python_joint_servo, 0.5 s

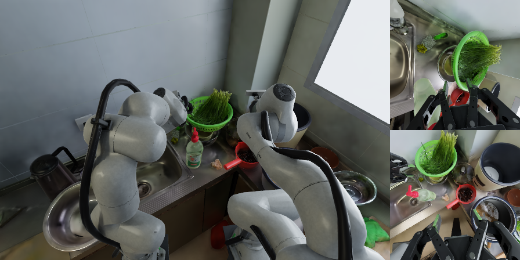R joints -2 -63 -7 -161 -3 125 -5, 346 -281 392, 46 1 -89, 2 -100 0, 87. L joints -28 7 3 -127 -44 162 -28, 598 -39 246, 39 -42 -82, 56 -59 57, 56. Camera -316 56 1079, 70 -10 -71, -14 -99 0
right.servo_j([-0.039, -1.108, -0.116, -2.807, -0.048, 2.184, -0.094])
right.gripper.move(0.087)
left.servo_j([-0.486, 0.122, 0.053, -2.214, -0.769, 2.824, -0.491])
left.gripper.move(0.056)

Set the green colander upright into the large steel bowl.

left.servo_j([-0.478, 0.296, -0.004, -2.112, -0.886, 2.901, -0.399])
